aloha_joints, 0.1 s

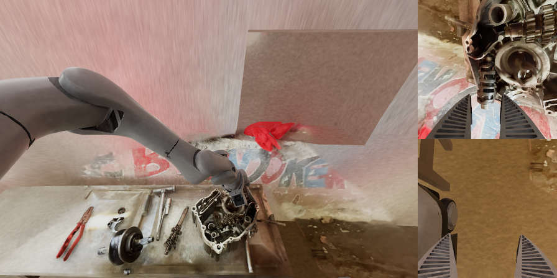R joints -94 -19 20 -119 8 -71 20, 150 -410 -120, 14 0 -99, -1 -100 0, 119. L joints -50 14 130 -114 14 34 -32, 521 -124 154, 49 -34 -80, -5 91 -42, 55. Base. Camera 42 23 721, 84 0 -54, 0 -100 0
[-0.866, 0.251, 2.273, -1.991, 0.252, 0.595, -0.556, 0.46, -1.644, -0.334, 0.343, -2.084, 0.137, -1.237, 0.344, 0.99, 0.000, 0.000, 0.000]

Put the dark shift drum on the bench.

[-0.829, 0.225, 2.273, -1.903, 0.253, 0.546, -0.534, 0.47, -1.644, -0.334, 0.343, -2.084, 0.137, -1.237, 0.344, 0.99, 0.000, 0.000, 0.000]
